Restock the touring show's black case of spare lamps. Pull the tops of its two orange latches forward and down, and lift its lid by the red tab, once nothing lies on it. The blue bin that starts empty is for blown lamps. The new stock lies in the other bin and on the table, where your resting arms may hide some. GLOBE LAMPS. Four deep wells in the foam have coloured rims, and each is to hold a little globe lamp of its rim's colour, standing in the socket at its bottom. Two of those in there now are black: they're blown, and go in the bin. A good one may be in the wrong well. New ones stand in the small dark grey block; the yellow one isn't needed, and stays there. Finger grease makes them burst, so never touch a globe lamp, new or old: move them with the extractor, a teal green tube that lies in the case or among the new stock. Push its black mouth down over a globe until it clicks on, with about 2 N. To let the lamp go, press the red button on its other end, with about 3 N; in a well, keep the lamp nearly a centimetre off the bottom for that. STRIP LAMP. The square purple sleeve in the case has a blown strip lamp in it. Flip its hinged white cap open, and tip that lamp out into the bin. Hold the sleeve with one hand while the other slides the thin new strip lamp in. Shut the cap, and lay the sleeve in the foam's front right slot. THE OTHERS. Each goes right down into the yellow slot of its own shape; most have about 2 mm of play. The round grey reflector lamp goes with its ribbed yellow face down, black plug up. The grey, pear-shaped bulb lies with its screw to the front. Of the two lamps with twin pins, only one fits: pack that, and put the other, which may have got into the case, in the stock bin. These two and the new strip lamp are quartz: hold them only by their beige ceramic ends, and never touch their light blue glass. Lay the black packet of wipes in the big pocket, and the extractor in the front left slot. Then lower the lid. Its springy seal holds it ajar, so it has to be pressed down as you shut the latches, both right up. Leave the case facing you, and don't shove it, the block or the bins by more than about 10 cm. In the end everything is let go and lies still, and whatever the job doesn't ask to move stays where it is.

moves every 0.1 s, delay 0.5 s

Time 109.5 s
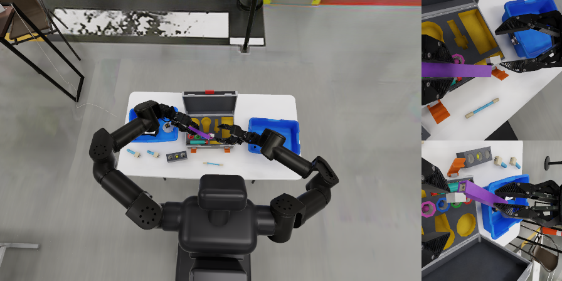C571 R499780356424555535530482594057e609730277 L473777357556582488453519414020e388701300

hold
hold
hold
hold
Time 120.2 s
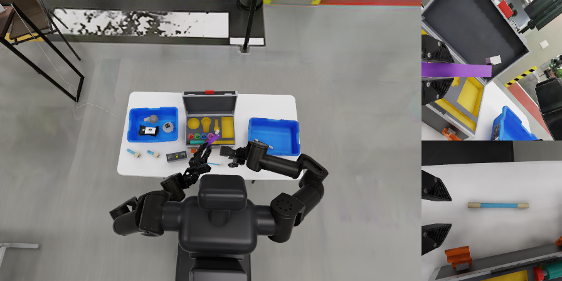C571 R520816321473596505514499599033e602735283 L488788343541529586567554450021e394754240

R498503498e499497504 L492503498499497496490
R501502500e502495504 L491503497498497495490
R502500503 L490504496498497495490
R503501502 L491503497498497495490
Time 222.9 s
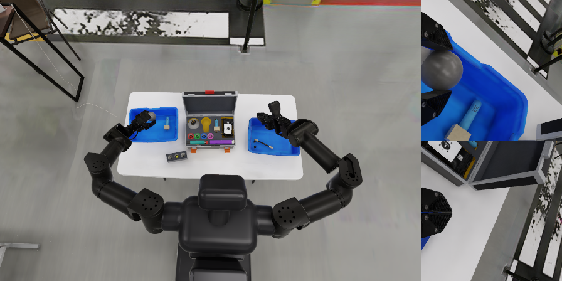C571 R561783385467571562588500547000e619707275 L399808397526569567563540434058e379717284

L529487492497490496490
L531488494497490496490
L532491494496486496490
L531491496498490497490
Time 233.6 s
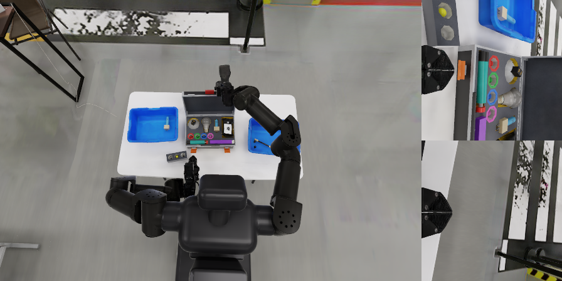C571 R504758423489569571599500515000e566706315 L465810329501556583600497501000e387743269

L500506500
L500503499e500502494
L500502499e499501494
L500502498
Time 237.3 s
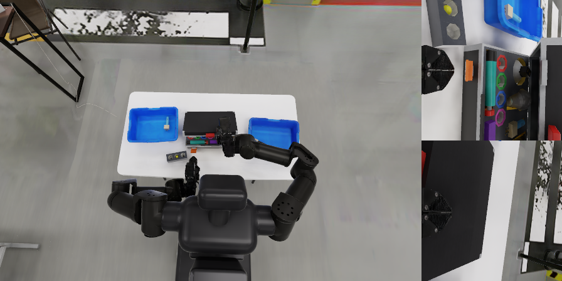C571 R504785365489572568599500516000e593731294 L465816329499557582600500501000e388746266

R503517495
R502515498
R502512498
R501510498499500499500
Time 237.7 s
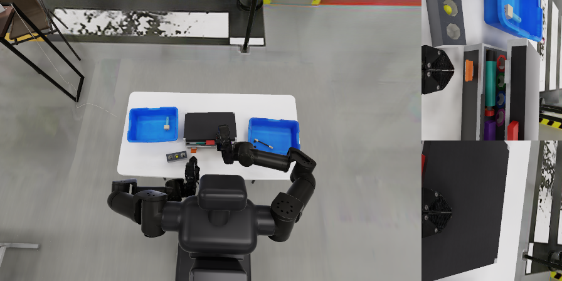C571 R504795359489573567599500516000e593736291 L465816329499557582600500501000e388746266

R501509499
R501510499
R501506500
R502507499
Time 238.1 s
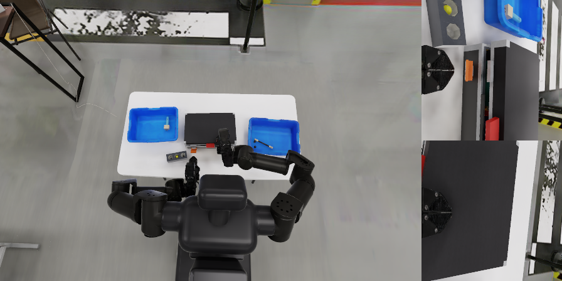C571 R505801356489574567599500516000e593738289 L465816329499557582600500501000e388746266

R502510498
R502512497
R502512497
R502509498
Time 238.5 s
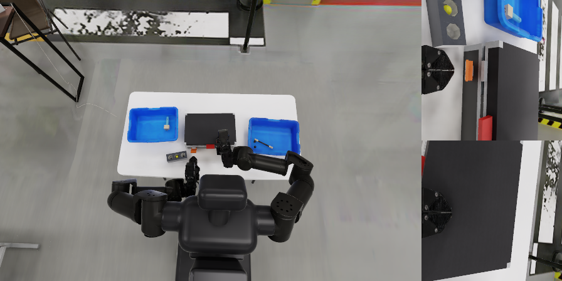C571 R505804356490574567599500516000e592739288 L465816329499557582600500501000e388746266

R503508498
R503508497
R503508497
R503508497
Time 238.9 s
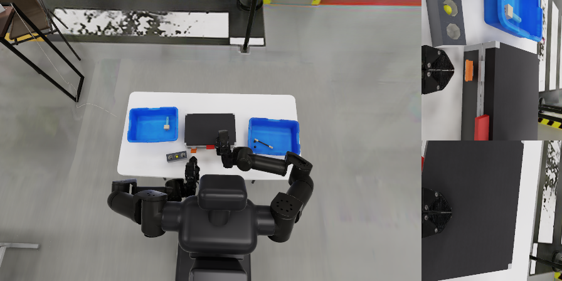C571 R504805356489573567599500516000e592740288 L465816329499557582600500501000e388746266

R503508497
R503508497
R503508497
R503508497 L500500502
R503508497 L500500505
R503508497 L499499508
R503508497 L499499509
R503508497 L499499508
R503508497 L499500508
R503508497 L499500508e499501496
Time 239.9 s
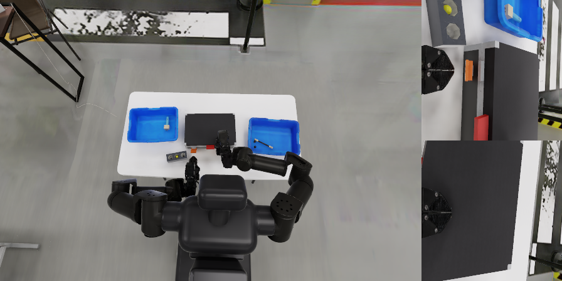C571 R504805356489573568599500516000e592740288 L465816330499557582600500501000e388746267

R503508497 L499500508e499501496
R503508497 L498500506
R503508497 L499500506
R503508497 L499499508
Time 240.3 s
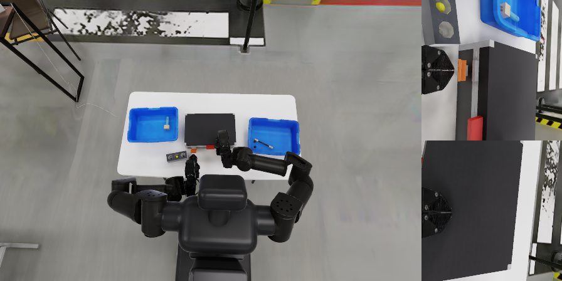C571 R504805356489573568599500516000e592740288 L465815333500557582600499501000e388746268

R503508497 L499498509
R503508497 L500497509
R503508497 L500497508
R503508497 L500497508
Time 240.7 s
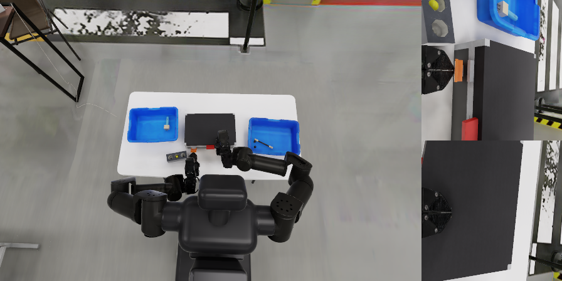C571 R504805356489573568599500516000e592740288 L465815335500558582600499501000e388746267

R503508497 L500497508
R503508497 L500497509e500501497
R503508497 L500497509e500501497
R503508497 L500498507
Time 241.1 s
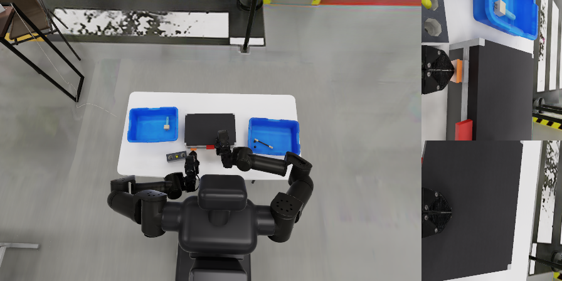C571 R504805356489573568599500516000e592740288 L464814338499558582600500501000e388745268

R503508497 L501498506
R503508497 L501497508
R503508497 L500500500
R504508496 L500500500500500500500
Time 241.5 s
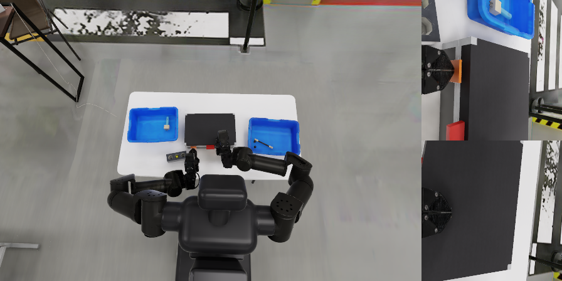C571 R504805356489573568599500516000e592740288 L464813342499557582600500501000e388745269

R504508496
R503508496
R503508496
R503508496
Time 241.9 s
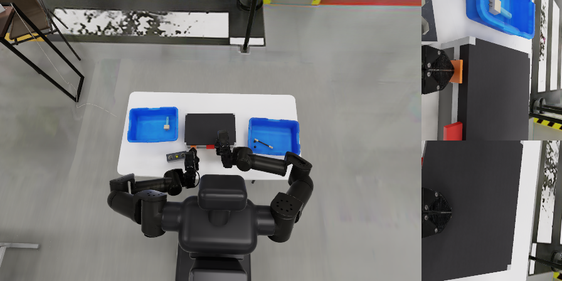C571 R504805357489573568599500516000e592740288 L464813343499558581600500501000e388745269

R508494487500502499500 L500483493
R512479477502503500500 L500466486
R512485470505503501500 L507468499498503500500
R513497469508504501500 L513479514495505500500
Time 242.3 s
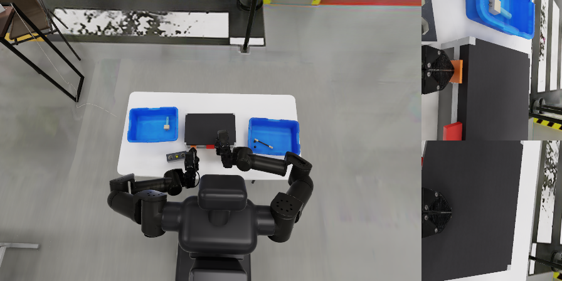C571 R504805357489573568599500516000e592740287 L464813343499558581600500501000e388745269

R514510465505504500500 L513482522496505500500
R513516468504504500500 L516488525496506500500e505498515
R512520472506504501500 L520495529494508500500e510500518
R512524471505504500500e502517469 L519497531494507500500
R512525477502503499500e500515473 L511500523496504500500
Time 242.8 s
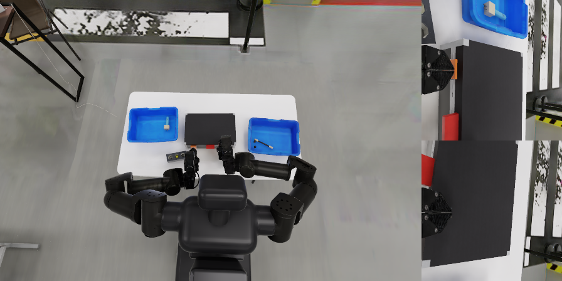C571 R509800349493568573599499511000e596741283 L466804341501561579600501498000e386741270

R509522485501503500500 L507504513498502500500
R508518492502502500500 L504507506498502501500
R506516493502501500500 L504505505
R504513493 L502504504
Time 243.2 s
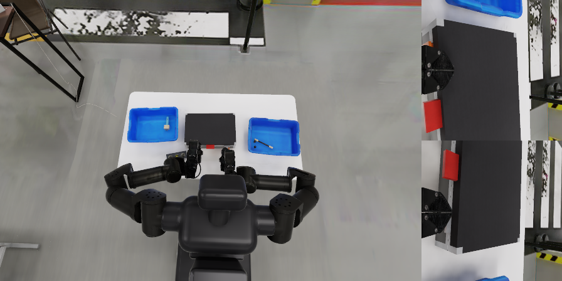C571 R513805337496561579600500505000e599746273 L473801350509568573599500488000e387740277

R503510495501501499500 L503504503499501500500
R502508496e497507488 L502504502
R502506497e498506488 L502502502
R503503499 L501505501
